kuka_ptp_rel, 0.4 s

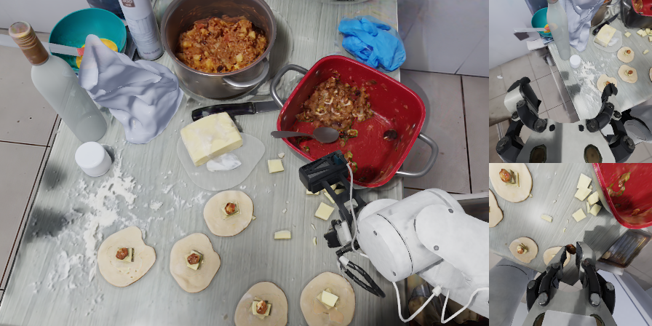R joints 27 -41 -5 -118 9 36 78, 387 -133 117, 27 15 -95, 55 -84 2, 17. L joints 113 -29 -162 -118 -8 -18 -80, 355 440 260, 75 -31 -58, -40 -92 -3, 120. Camera 189 8 815, 39 5 -92, 12 -99 0

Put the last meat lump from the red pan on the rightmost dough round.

R: PTP_REL {A1 -0.75, A2 5.98, A3 -3.79, A4 -16.03, A5 2.17, A6 9.07, A7 -4.27}
R: GRIP(15.1)
